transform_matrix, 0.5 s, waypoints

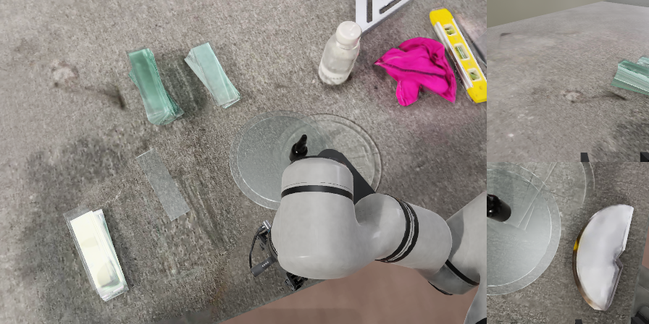R 227 -64 64, 0 0 -100, -83 -56 0, 58. L 335 413 133, 75 -31 -58, -39 -92 -1, 62. Camera 148 -2 705, 36 -1 -93, 0 -100 1
right matrix: 0.564 -0.826 0.000 0.227 -0.826 -0.564 0.001 -0.064 -0.001 -0.001 -1.000 0.064; gripper: 0.058
left matrix: 0.534 -0.387 0.752 0.335 -0.236 -0.922 -0.307 0.413 0.812 -0.014 -0.583 0.133; gripper: 0.062

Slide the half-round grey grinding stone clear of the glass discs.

right matrix: 0.564 -0.826 -0.001 0.232 -0.826 -0.564 0.003 -0.069 -0.002 -0.001 -1.000 0.018; gripper: 0.057
